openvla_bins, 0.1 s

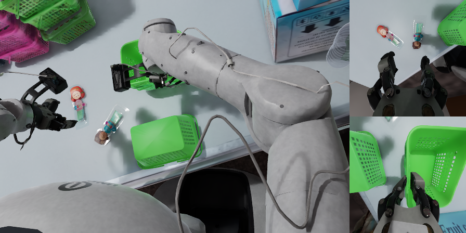R -57 -115 860, -13 16 98, -17 -98 13, 8. L -320 0 834, 31 -1 95, 80 54 -26, 65. Camera 878, -30 -20 -93

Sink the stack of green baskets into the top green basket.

129 128 129 128 128 128 0 128 128 128 128 128 128 139
